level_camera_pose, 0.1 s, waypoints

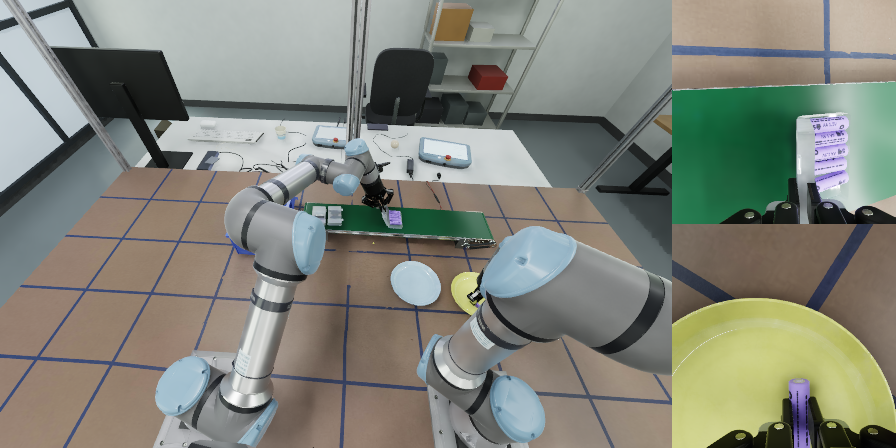R 511 915 438, 1 100 -2, -87 0 -50, 14. L 204 803 782, 42 91 -4, 90 -42 -7, 9. Camera 936, 1 75 66, 100 -2 0
R628729360501600498413500450014 L551701445542591496590458493009

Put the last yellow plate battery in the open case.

R628723360501600497413500450000 L551701446542591496591458494000
